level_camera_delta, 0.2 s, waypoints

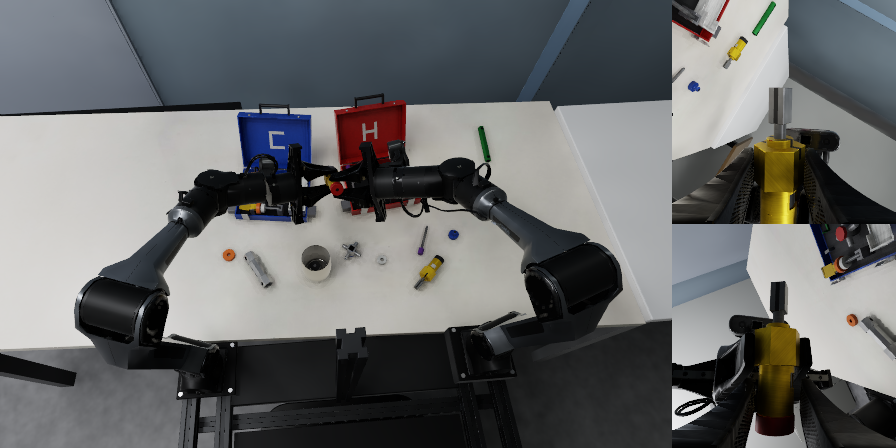R 9 659 435, -92 34 17, 24 86 -45, 31. L -12 673 459, 90 23 37, 2 -87 50, 32. Camera 922, 0 88 47, 100 0 0

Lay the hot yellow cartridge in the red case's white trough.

R499499501500500500497 L500500500500500500486
